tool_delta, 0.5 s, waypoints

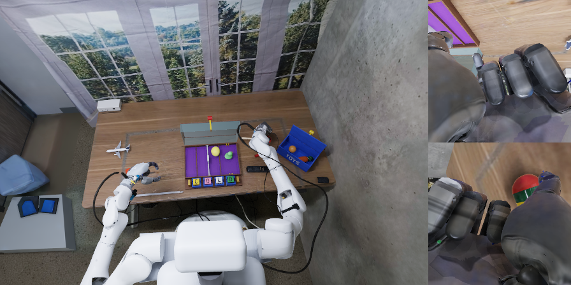R 332 1273 782, 71 71 4, 6 0 -100, 67, tips -53 -130 243, -50 -208 243, -15 -141 140, 8 -146 132, 23 -149 128. L -291 1163 496, 40 90 15, -35 0 94, 40, tips -65 136 233, -64 184 233, -27 144 136, -6 144 133, 13 147 129. Camera 1353, 0 86 51, 100 0 0

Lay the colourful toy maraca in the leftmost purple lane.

R474485531501500499503t500499500 L500500500500500500502t500501500i500500500
